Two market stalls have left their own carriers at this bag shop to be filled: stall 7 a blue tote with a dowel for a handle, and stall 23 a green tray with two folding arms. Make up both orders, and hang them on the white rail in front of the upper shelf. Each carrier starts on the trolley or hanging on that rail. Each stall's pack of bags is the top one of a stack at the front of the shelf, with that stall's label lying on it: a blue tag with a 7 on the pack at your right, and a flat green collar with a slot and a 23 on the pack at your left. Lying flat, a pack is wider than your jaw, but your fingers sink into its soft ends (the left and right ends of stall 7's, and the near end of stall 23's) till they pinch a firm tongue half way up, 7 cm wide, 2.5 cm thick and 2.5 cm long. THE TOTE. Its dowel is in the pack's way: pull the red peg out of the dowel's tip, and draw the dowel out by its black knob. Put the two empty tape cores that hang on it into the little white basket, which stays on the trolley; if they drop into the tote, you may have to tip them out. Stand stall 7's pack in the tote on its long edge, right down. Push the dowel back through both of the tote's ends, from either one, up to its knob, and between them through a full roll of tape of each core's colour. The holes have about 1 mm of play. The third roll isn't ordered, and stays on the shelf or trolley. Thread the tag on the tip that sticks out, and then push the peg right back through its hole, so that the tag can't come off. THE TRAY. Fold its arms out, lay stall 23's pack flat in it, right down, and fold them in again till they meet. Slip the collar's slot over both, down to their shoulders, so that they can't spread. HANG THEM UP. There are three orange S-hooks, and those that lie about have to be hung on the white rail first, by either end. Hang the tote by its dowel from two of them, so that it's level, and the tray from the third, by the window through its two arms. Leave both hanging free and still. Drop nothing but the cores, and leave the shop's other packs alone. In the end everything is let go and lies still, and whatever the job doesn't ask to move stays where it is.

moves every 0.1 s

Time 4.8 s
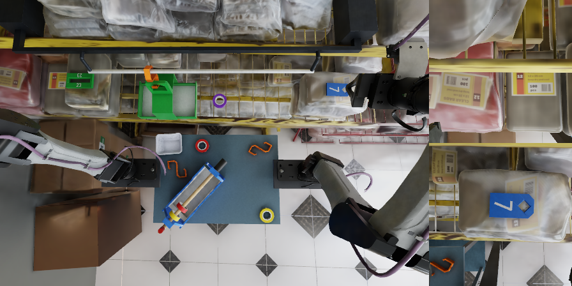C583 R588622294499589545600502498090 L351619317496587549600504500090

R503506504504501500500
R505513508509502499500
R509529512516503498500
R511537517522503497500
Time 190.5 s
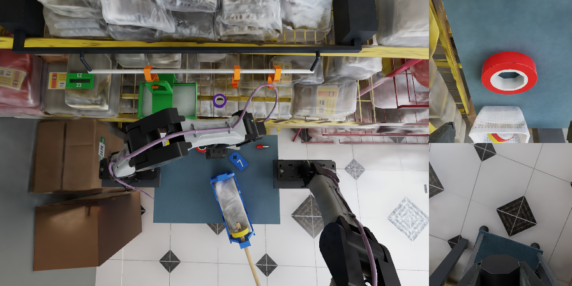C583 R537671139510596475405501468022 L488692270455589499504501400071

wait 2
L502500500
L502500501
L502500501
L502500501
L502500501
hold
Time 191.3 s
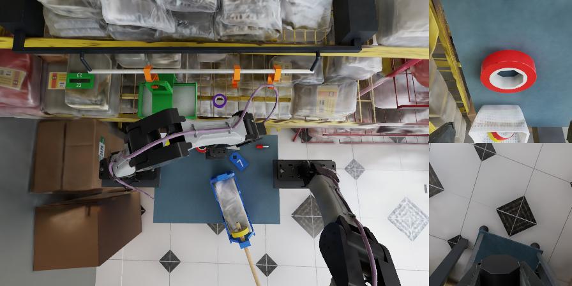C583 R537671139510596475405501468022 L488692270454589499504501400071

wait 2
L498510500
L495519500500500498500
L491527500
L488531499
L492528500
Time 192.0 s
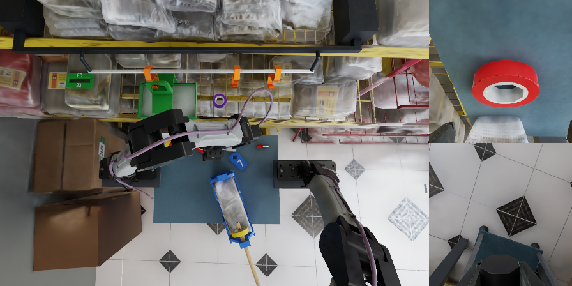C583 R537671139510596475405501468022 L485699269454589499503500400071

L495524501
L497520502500500498500
L496518502
L496513502
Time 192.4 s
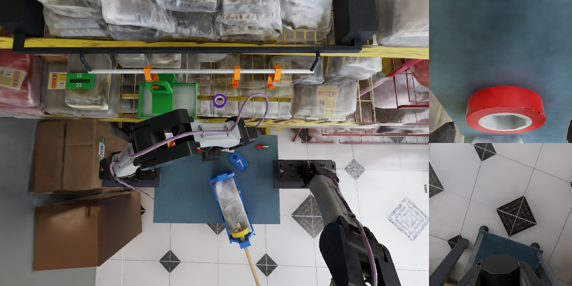C583 R537671139510596475405501468022 L484704269455589499503500400071

L496508502
L497505502
L497504501
L496503501
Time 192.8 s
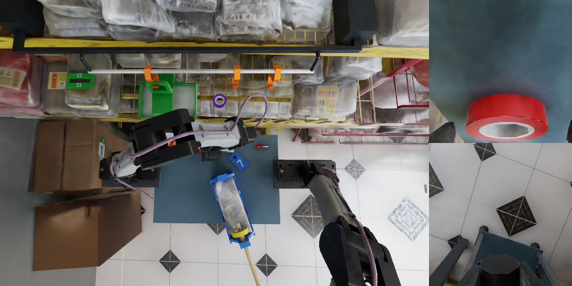C583 R537671139510596475405501468022 L484705269456590499503500400071

L496503501
L496502501
L498501501
hold
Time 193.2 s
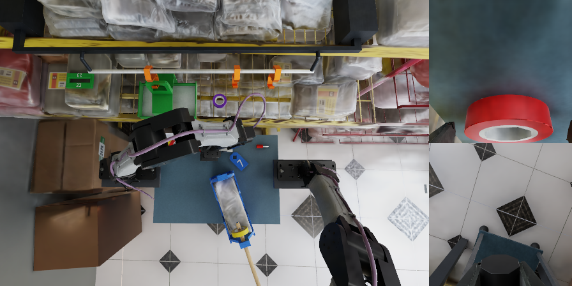C583 R537671139510596475405501468022 L483706269455589499503500400071

hold
hold
L501499500500500500460
L500499500500500500460
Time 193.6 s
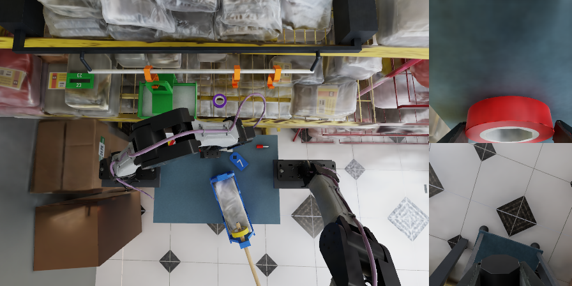C583 R537671139510596475405501468022 L483706269455589499503500400052

L500499500500500500460
L500499500500500500460
L500499500500500500460
L500499500500500500460
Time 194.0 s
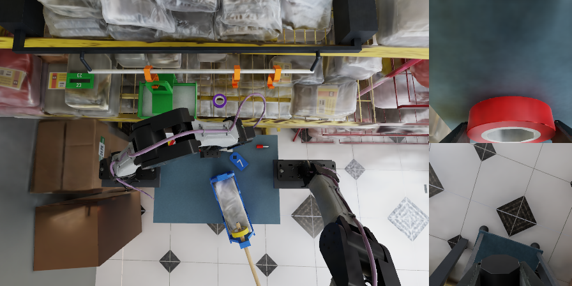C583 R537671139510596475405501468022 L483706269455589499503500400051

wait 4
L500487500
L499475499500500501490
L504464496496505498490
L510456493492510494490
L523458485483523485490
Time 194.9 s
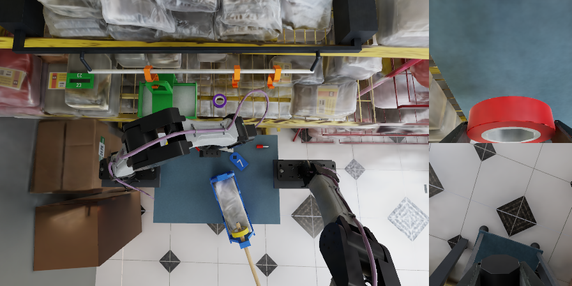C583 R537671139510596475405501468022 L484698269458591498497497400051

L530464476475533480490
L545462468471533469490
L558457462469528459490
L570447466470516451490
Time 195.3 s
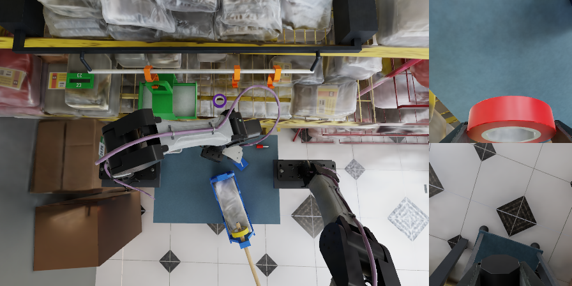C583 R537671139510596475405501468022 L494688262480596483468477408051

L579439473472505447490
L575441475474499452490
L569445474477497457490
L558453460477502464490
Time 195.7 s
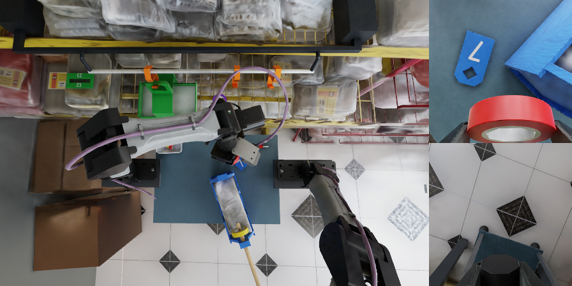C583 R537671139510596475405501468022 L511674256519590461457472414051

L549458449478506467490
L532463430478516468490
L519465416478525468490
L506461413480533462490
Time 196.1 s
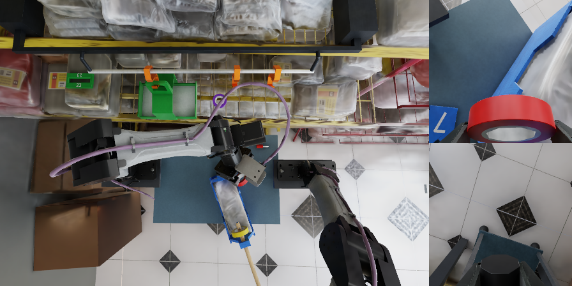C583 R537671139510596475405501468022 L516669237530575442439468427051

L498456415481538456490
L494457430484536456490
L496459443486533458490
L501468461489524466490
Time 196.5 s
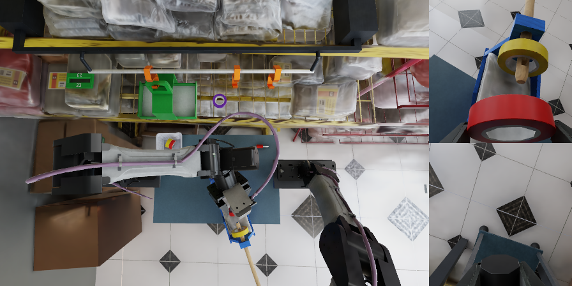C583 R537671139510596475405501468022 L512663217528558423412482455051

L502477472491518473490
L503490481493512480490
L504500485494509484490
L505508488495507487490
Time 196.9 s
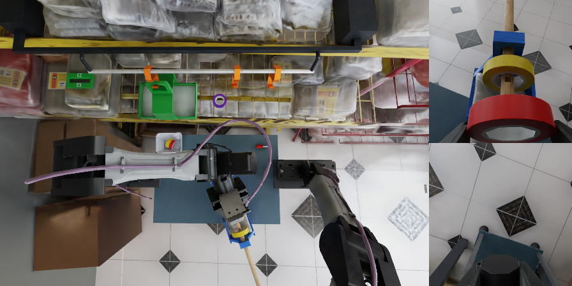C583 R537671139510596475405501468022 L511664213527551419407493464051

L506513490495506490490
L506514491495505492490
L505513491495504493490
L505504491495504492490
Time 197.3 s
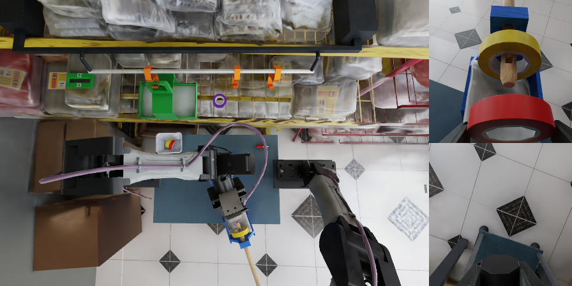C583 R537671139510596475405501468022 L511672213527551418407493465051

L505497491495504492490
L506491491495504493490
L504491491495504494490
L503492491495504495490
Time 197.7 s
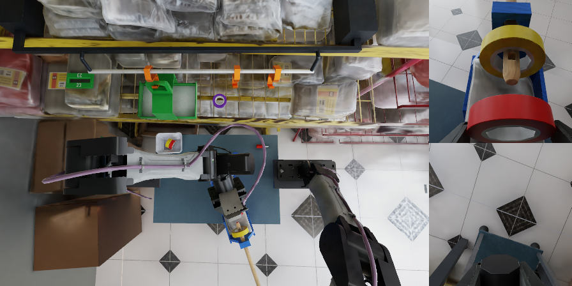C583 R537671139510596475405501468022 L511672213528550418406495465051

L503492491495504495490
L503493493496503495490
L502495495497502497490
L501497498
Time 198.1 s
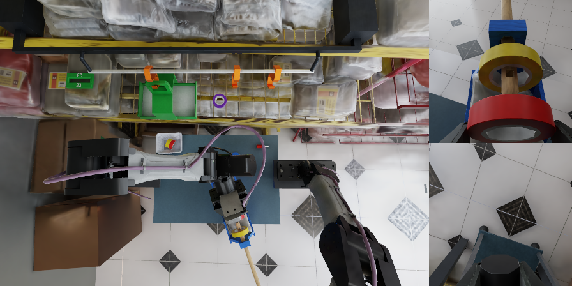C583 R537671139510596475405501468022 L512670211527546415405498468051

hold
hold
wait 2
R498500504
R496500509
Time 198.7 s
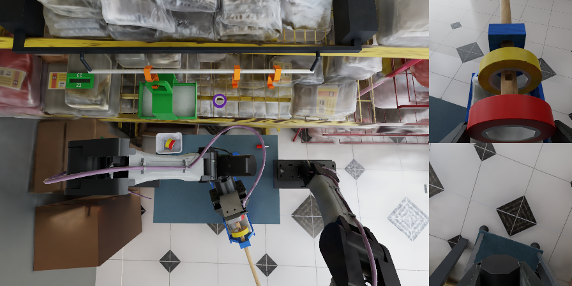C583 R537671139510596475405501468022 L512670211527545415405498469051

R495500514
R494498515
R494497515
R495497514
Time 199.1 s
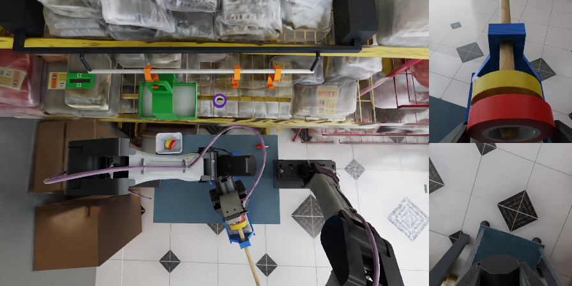C583 R535672145510597476405502469022 L512670211527545415405498469051

R495497513
R496498512
R498498507
R500498502
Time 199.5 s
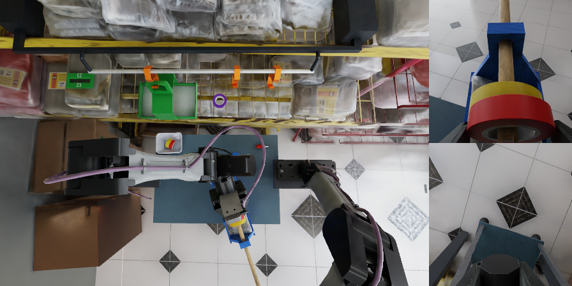C583 R533671149509597476405501469022 L512670211527545415405498469051

R501498499
R502499498
R502499498
R502498498
R502499498
R502499498
R501499498
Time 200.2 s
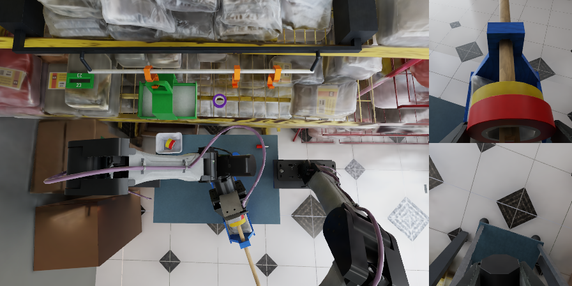C583 R533671149509597476405501468022 L512670211527545415405498469051

R501499498
R500500498
R500500498
R500500498
R500499498 L500500500500500500522
L500500500500500500522
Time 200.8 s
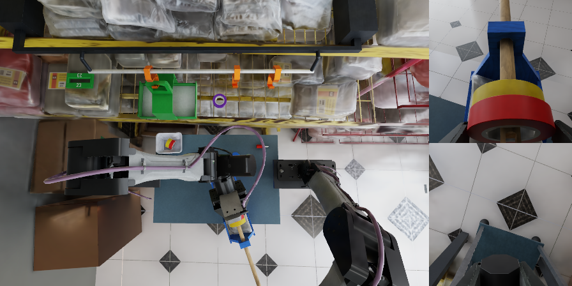C583 R534671149510596475405502468022 L512670211527545415405498468061

L500500500500500500520
hold
hold
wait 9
L499489501
